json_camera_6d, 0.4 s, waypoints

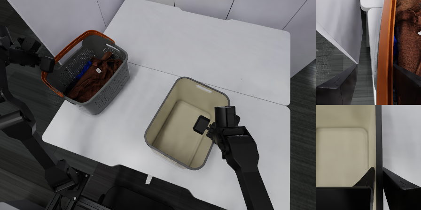R 232 105 659, 19 -1 98, 87 46 -16, 6. L -506 -197 775, 22 -10 97, 92 34 -18, 42. Camera 843, 0 -42 -91
{"right": {"position": [0.232, 0.105, 0.659], "rotation": [0.452, -0.887, -0.097, 0.872, 0.462, -0.161], "gripper": 0.006}, "left": {"position": [-0.506, -0.197, 0.775], "rotation": [0.313, -0.935, -0.166, 0.923, 0.341, -0.179], "gripper": 0.042}}

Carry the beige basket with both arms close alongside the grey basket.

{"right": {"position": [0.231, 0.105, 0.657], "rotation": [0.457, -0.884, -0.096, 0.870, 0.467, -0.157], "gripper": 0.044}, "left": {"position": [-0.515, -0.177, 0.722], "rotation": [0.310, -0.936, -0.165, 0.923, 0.338, -0.181], "gripper": 0.042}}
